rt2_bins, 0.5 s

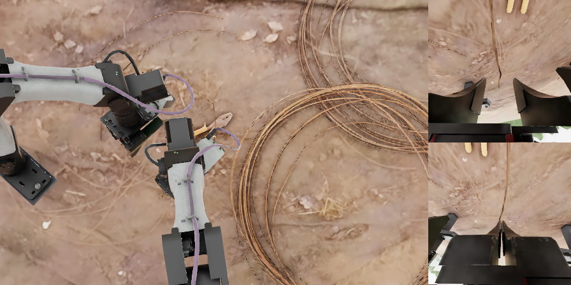R 193 -14 343, 0 16 -99, -5 -99 -16, 1. L 210 137 349, -4 -16 -99, -12 -98 16, 60. Camera 68 -258 1570, 22 19 -96, 65 -76 0

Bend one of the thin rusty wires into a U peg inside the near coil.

0 137 111 129 128 127 128 255 139 144 160 132 128 137 78
